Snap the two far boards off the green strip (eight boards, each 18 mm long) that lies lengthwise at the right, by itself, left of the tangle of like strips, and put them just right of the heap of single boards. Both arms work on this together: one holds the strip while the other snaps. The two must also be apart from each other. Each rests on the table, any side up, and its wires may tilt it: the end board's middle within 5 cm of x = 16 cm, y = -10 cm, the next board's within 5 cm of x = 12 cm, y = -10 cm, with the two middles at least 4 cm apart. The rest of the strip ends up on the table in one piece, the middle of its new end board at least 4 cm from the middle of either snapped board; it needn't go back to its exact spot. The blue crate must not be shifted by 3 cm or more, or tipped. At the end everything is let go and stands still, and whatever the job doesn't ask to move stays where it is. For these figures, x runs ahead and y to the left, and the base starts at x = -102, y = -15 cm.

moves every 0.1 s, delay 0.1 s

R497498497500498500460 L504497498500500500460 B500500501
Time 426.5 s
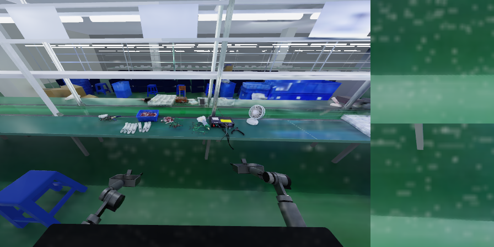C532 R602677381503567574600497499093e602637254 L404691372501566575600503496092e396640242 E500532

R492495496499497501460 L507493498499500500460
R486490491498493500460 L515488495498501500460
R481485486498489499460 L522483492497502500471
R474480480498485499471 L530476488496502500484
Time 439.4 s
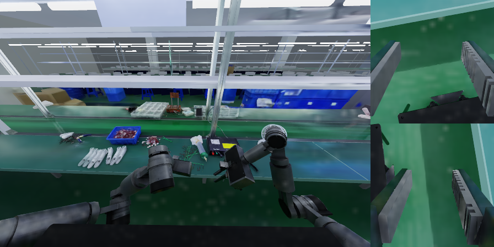C533 R538630324452587510516498599028e601620291 L490628331509591540598500479041e441610295 E500532

B518495500
B518495500
B518495500
B518495500
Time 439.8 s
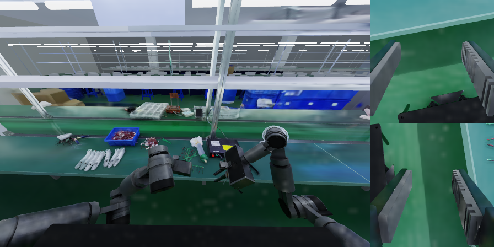C532 R534628327452587510517498599028e597619294 L487626334509591540598500478041e437608298 E500532

B518495500
B518495500
B518495500
B518495500
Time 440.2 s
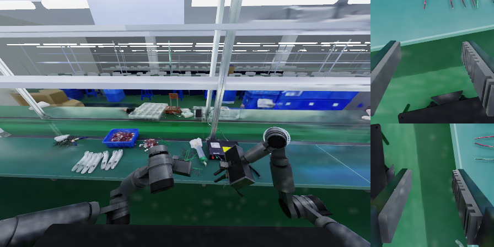C533 R536630324452587510516498599028e600620291 L489628331509591540598500478041e439610296 E500532

B518495500
B518495500
B518495500
B518496500
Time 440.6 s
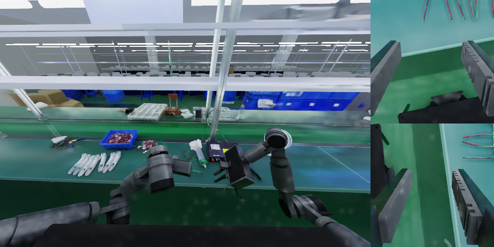C533 R537626325452587510516498599028e600616293 L489624332509591540598500479041e440606297 E500532

B518496500
B518496500
B518495500
B518495500
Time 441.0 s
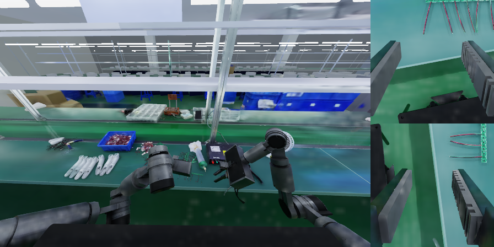C533 R534629320452587510517498599028e598620288 L487628328509591540598500478041e437610292 E500532

B519495500
B519495500
B519495500
B518495500
